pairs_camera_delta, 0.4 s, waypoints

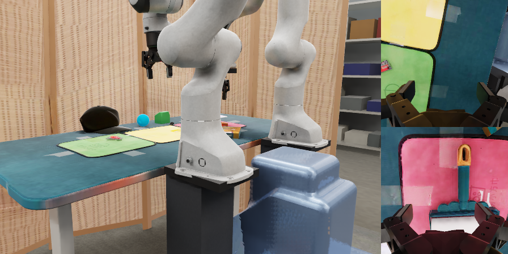R 143 -142 1630, -1 99 17, -72 11 -68, 85. L -113 -183 1166, 6 99 16, 81 4 -58, 85. Camera 288, 0 -98 -18

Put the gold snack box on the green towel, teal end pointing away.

R: position x=+42 y=-32 z=+27 rotation rx=+0.4 ry=-1.7 rz=-0.5 grip=+1 | L: position x=+46 y=+26 z=+41 rotation rx=-0.4 ry=-4.6 rz=-1.9
